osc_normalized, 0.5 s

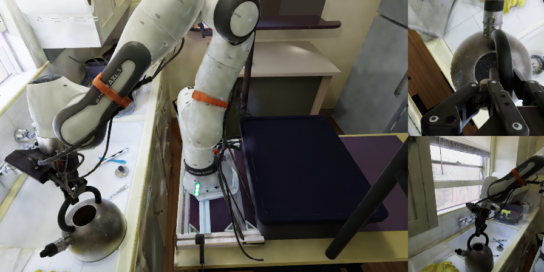R 362 215 259, 8 25 -96, 87 -49 -5, 19. Camera -13 617 852, -1 -75 -67, -100 1 0

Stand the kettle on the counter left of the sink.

[-0.078, 0.215, -0.097, -0.008, -0.002, -0.001, 1.00]
